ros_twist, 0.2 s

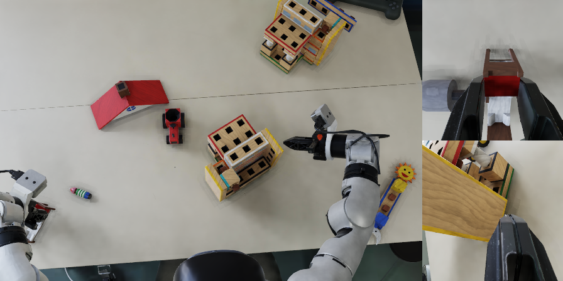R 342 -191 62, 28 85 -46, 57 -53 -63, 0. L 225 394 36, 6 -13 -99, -53 -85 8, 26. Camera 69 12 950, 31 -2 -95, -8 -100 0

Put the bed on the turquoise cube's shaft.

right_twist: {linear: {x: 0.000, y: 0.000, z: 0.000}, angular: {x: 0.00, y: 0.00, z: 0.00}}
right_gripper: {position: 0.000}
left_twist: {linear: {x: -0.001, y: -0.031, z: 0.179}, angular: {x: -0.01, y: 0.01, z: 0.01}}
left_gripper: {position: 0.011}
